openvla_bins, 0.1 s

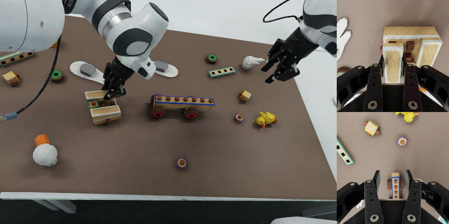R 322 -122 714, -34 51 79, 2 85 -53, 47. L -220 -66 773, -58 58 58, 39 82 -43, 31. Camera 714, 16 -52 -84

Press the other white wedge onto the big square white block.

128 128 128 128 128 128 138 128 128 129 128 128 128 0
